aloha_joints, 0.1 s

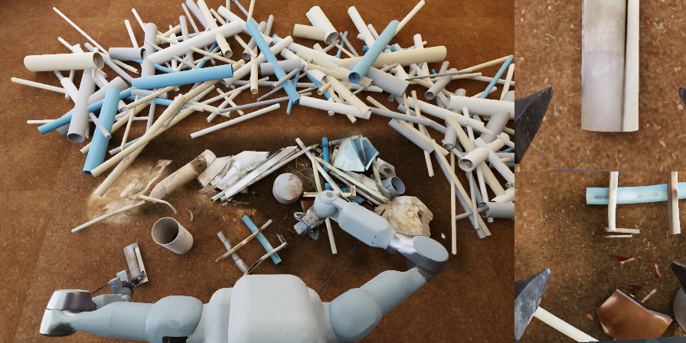R joints 10 30 -64 108 3 -8 -71, 334 -190 291, -16 21 -97, 81 59 0, 100. L joints 18 -5 103 -84 -121 -28 2, 163 636 96, 45 21 -87, 43 -90 0, 100. Camera 77 30 1567, 41 -1 -91, -1 -100 1
[0.318, -0.081, 1.803, -1.466, -2.106, -0.496, 0.042, 0.99, 0.166, 0.515, -1.116, 1.886, 0.045, -0.143, -1.244, 0.99]

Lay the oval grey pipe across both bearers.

[0.323, -0.081, 1.796, -1.466, -2.106, -0.496, 0.041, 1.00, 0.166, 0.515, -1.116, 1.886, 0.045, -0.143, -1.244, 1.00]
